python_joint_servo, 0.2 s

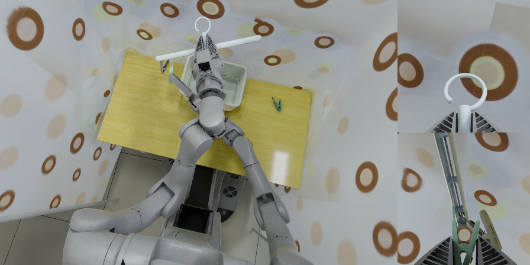R joints -68 -12 -37 -73 84 -19 43, 549 190 303, 42 83 38, 49 15 -86, 24. L joints 74 -19 26 -123 -10 52 55, 666 92 397, 93 26 -24, 31 -93 20, 14. Camera 177 7 1087, 22 5 -97, 21 -98 0
right.servo_j([-1.187, -0.205, -0.641, -1.267, 1.460, -0.326, 0.747])
right.gripper.move(0.024)
left.servo_j([1.286, -0.330, 0.462, -2.141, -0.180, 0.902, 0.968])
left.gripper.move(0.014)

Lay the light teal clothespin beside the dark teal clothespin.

right.servo_j([-1.200, -0.211, -0.644, -1.276, 1.451, -0.319, 0.750])
right.gripper.move(0.020)
left.gripper.move(0.000)
